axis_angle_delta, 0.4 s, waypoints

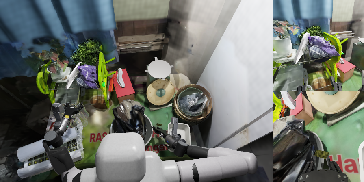R 344 -184 103, 72 42 -55, 1 -80 -60, 30. L 466 328 325, 94 -24 -25, -25 -97 -1, 70. Camera -83 -36 1239, 55 -3 -83, -8 -100 -2

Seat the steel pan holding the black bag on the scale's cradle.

right position: -0.2 0.4 -0.2; rotation: 0.74 0.54 -0.39 1.3; gripper: 3.1
left position: -1.7 -10.8 -6.4; rotation: -0.84 0.29 -0.46 16.2
